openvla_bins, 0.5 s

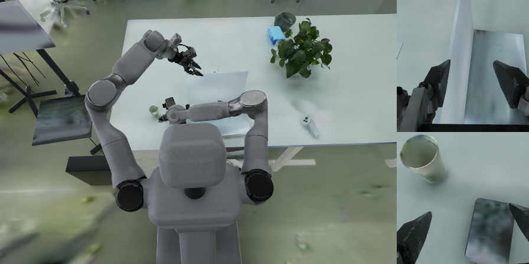R -181 -94 1305, -28 -4 96, 90 -36 24, 88. L 12 -317 1136, 70 23 68, 19 85 -49, 50. Camera 1192, 0 -46 -89

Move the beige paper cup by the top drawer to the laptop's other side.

101 112 125 156 82 82 255 128 128 128 128 128 128 143
